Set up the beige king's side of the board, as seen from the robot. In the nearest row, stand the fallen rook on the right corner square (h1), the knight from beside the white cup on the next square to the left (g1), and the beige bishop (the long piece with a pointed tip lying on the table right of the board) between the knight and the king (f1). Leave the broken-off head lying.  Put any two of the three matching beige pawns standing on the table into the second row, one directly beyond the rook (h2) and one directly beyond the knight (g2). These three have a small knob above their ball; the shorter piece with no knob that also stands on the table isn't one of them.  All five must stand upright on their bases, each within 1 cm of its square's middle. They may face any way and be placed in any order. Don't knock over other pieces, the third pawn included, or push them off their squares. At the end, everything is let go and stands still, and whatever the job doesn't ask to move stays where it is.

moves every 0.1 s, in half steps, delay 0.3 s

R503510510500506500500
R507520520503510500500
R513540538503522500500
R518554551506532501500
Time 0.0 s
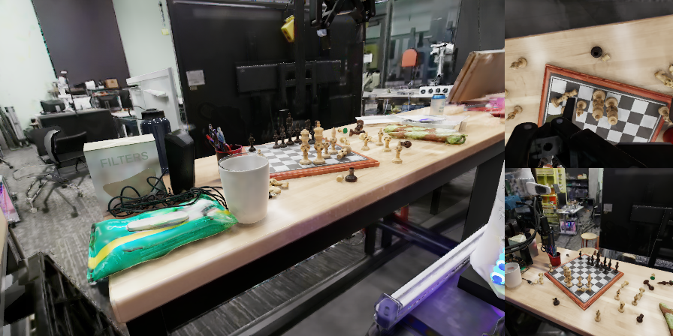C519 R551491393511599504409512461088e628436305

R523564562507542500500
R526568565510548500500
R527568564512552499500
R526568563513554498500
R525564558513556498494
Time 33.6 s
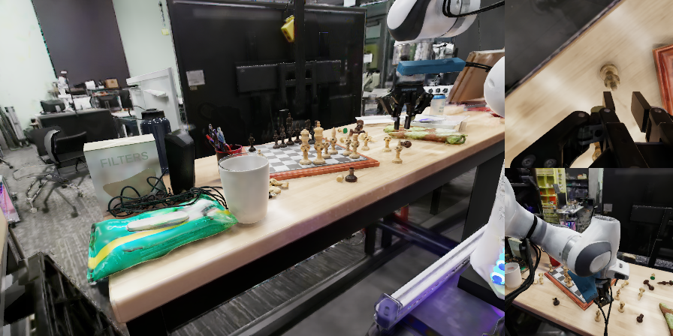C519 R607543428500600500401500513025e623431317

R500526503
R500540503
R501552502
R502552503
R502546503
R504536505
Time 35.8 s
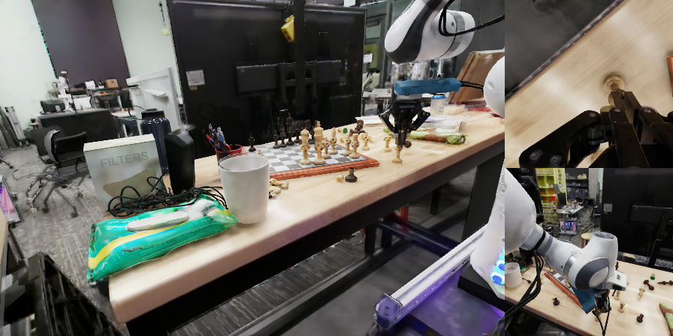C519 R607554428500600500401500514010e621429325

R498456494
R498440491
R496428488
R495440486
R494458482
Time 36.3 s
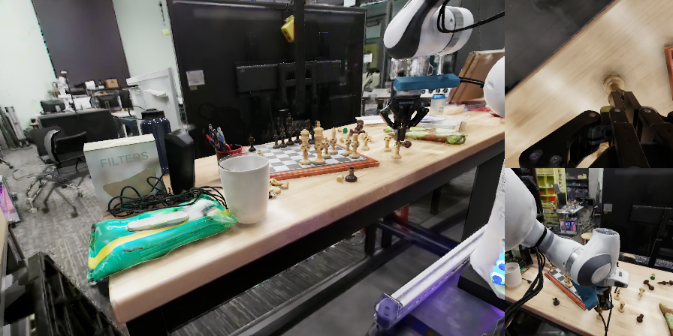C519 R607551430500600500401500514010e621429325

R493476480
R493488480
R493492483
R493492483
R494492485
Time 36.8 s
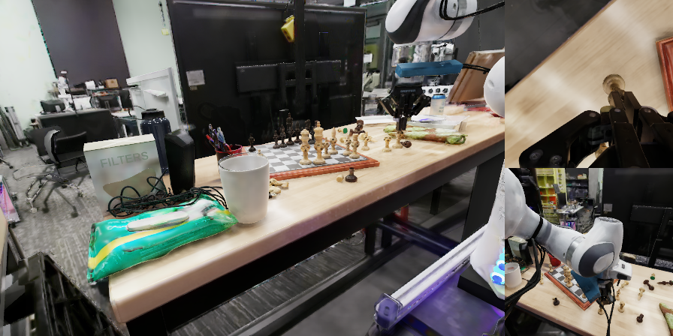C519 R607544430500600501401500514010e622430320

R496492491
R498496494
hold
hold
R499504498
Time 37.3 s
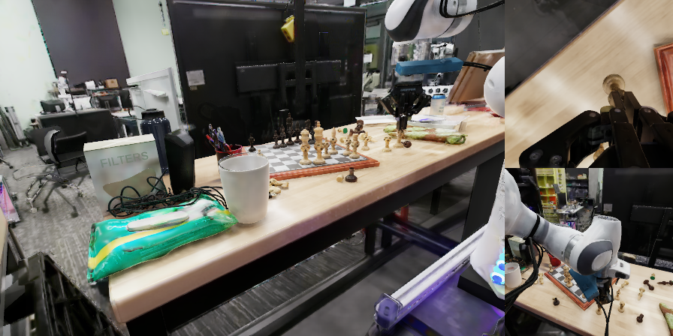C519 R607543429501600499401501513009e623430319

R499504498
R499504498
hold
hold
hold
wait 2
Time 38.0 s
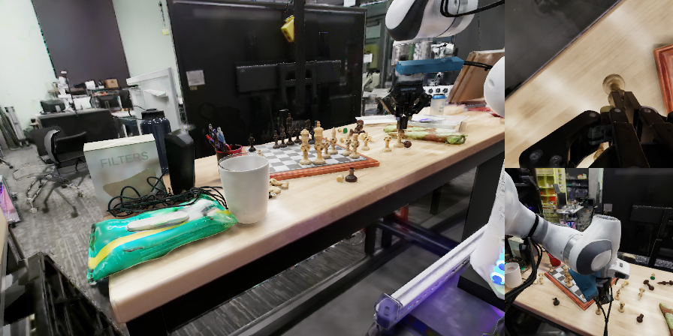C519 R607543428501600499401501514009e623431318

R489494495
R480486490
R461476477
R444470467
R428464459498500507491
R418464456495500511491
R414464461489502515491
R412466465484504519491
R410468479481504519491
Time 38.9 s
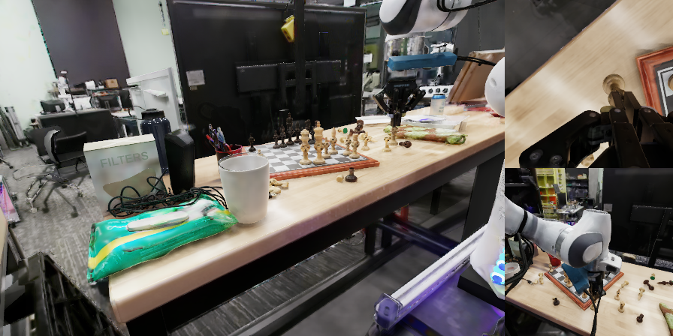C519 R599539425501600499401501514009e623432315

R409468490482504516491
R407474509485504511491
R405480523488504507491
R411492541493504498491
R414502555497506492491
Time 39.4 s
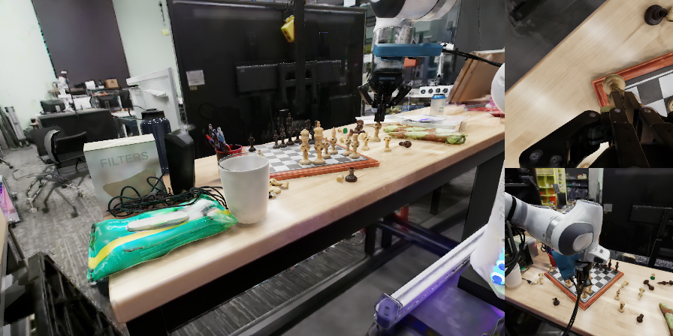C519 R584534419491599493402492516009e625432314

R425514570502506486491
R433524584508506484491
R448540595511504482491
R463546594511502482491
R478540578509502486491
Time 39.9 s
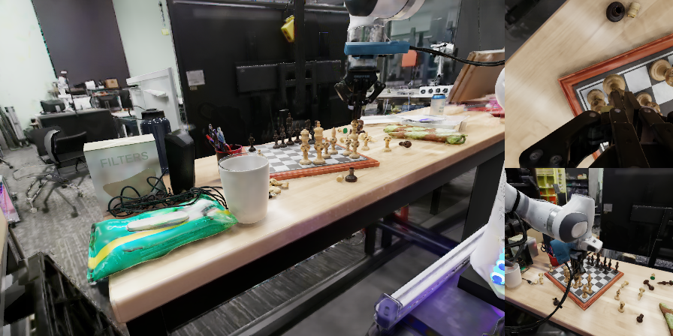C519 R569532423493599492402495519009e621430323

R486544562506500491491
R494542549504500495491
R498542541
R499538536
R499530533
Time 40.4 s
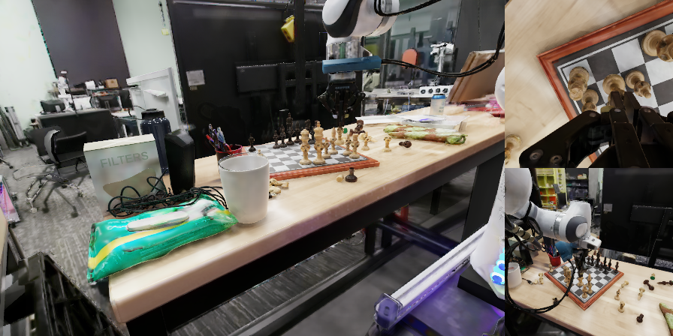C519 R563539434501600498402501521009e613428335

R498520528
R499512526
R499506523
R499504523
R500504520
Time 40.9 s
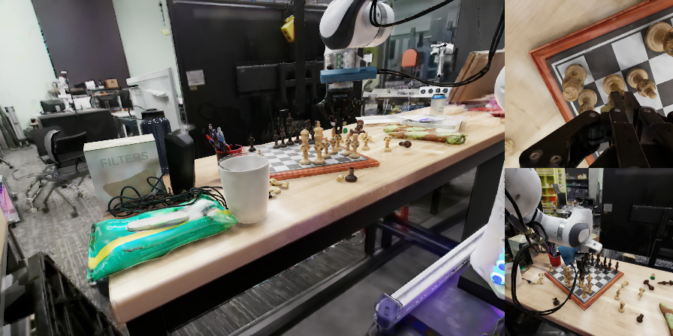C519 R563544436501600497402502521009e611428340

R499504513
R500510507
R500514503
R500518500
R500518497
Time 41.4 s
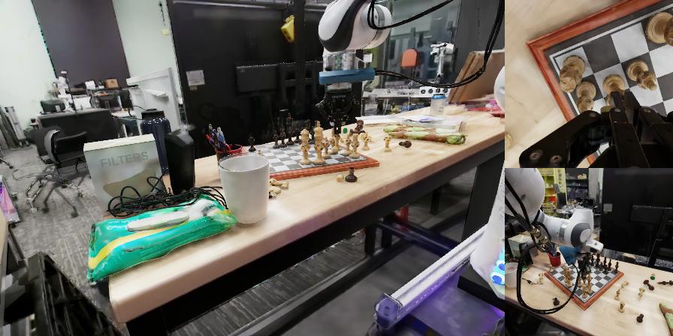C519 R563545439502600499402502521009e610428342

R500520497
R501514494
R502508493
R502504493
R504500492
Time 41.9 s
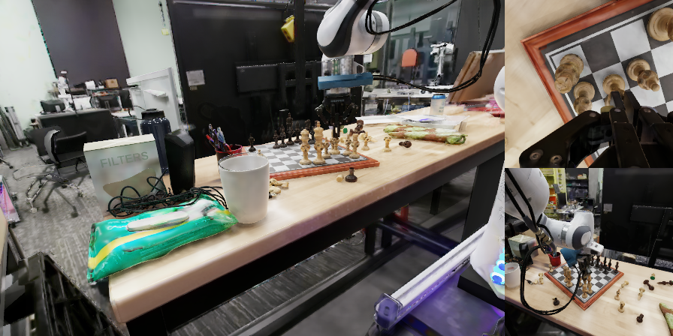C519 R563548440502600499402502521009e609428344

R504500492
R504500492
R504500492
R504498492
R502498493
R502496493
R502494496
R500496497
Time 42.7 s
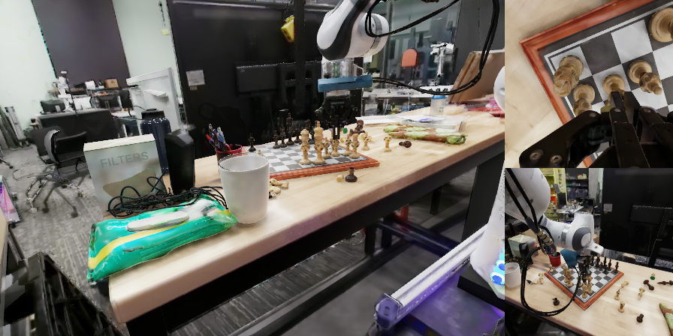C519 R563550439502600498402503521009e609428345

hold
hold
hold
hold
hold
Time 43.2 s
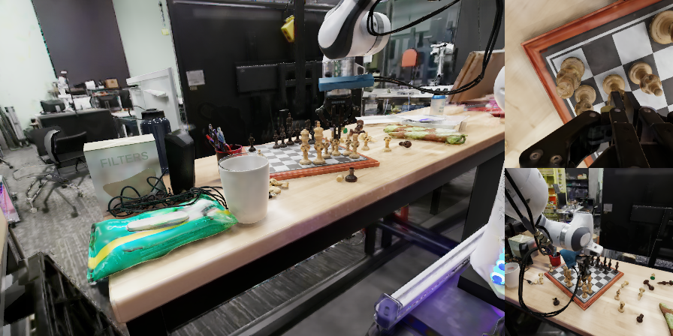C519 R563549439502600499402502521009e609428344

R501500502500500500514
R501500502500500500510
R501500502500500500510
R498500501
hold
hold
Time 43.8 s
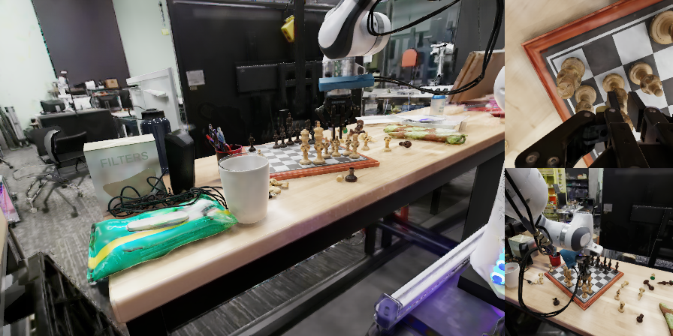C519 R563549439502600499402502521018e609428343

R498486501
R498472501
R501448504500498503500
R505426506498496507500
R521422519496490515500
R538428532495486524500
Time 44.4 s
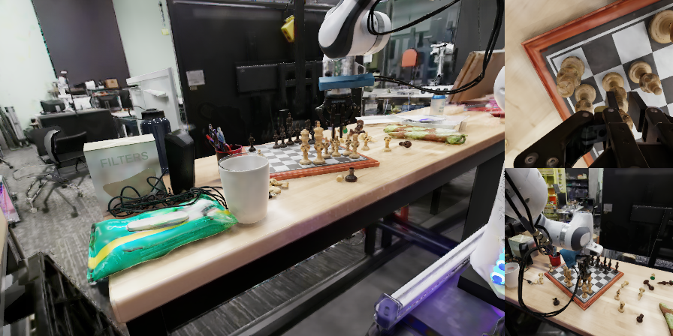C519 R563548439502600500402502521019e610428343

R554448543495482531500
R561468549496480532500
R561486552499476533500
R556496556504476532500
R552504561511474532500
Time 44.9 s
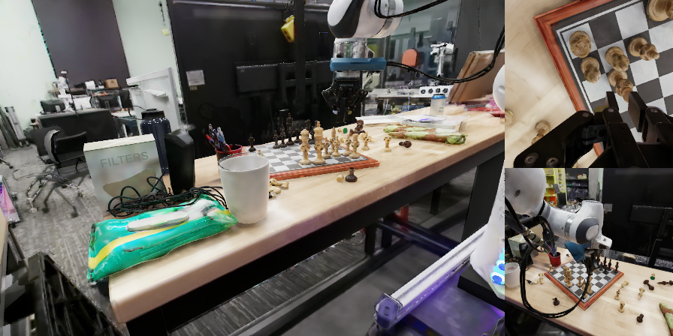C519 R569537445492600502402492516019e614428339

R551510567517474530500
R554516570523474525505
R556520570527476520505
R558524569532478516509
R561526567535478511505
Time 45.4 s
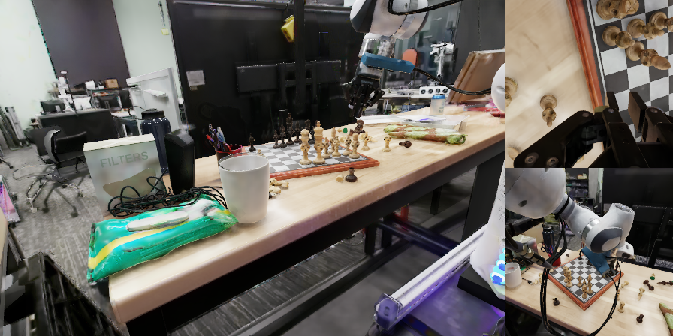C519 R582536454475597506403475502019e617428341

R562530564540480508509
R563530563544480502505
R563532563545482497507
R564532560547484493500
R565534562548486487500
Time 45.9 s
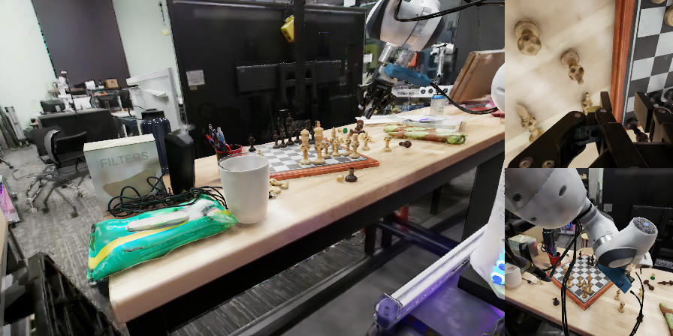C519 R595539466466591522406469484032e617429345

R567534560548488485500
R549528543534492485500
R546526543531494485500
R541520546528494484500
R542516551529494486500
